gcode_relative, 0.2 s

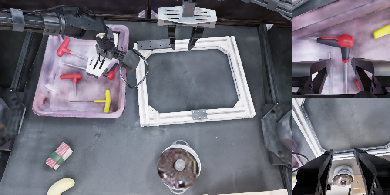R 206 -105 160, -18 0 -98, 1 -100 0, 35. L 193 142 42, 5 9 -99, -96 29 -2, 36. Camera -232 -25 778, 40 2 -92, 5 -100 0

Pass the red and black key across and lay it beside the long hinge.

T1 G91 G1 X0.0 Y0.0 Z0.0 A0.0 B0.0 C0.0 S34.6
T2 G91 G1 X0.5 Y0.2 Z-3.5 A-0.2 B-0.3 C-0.1 S36.1
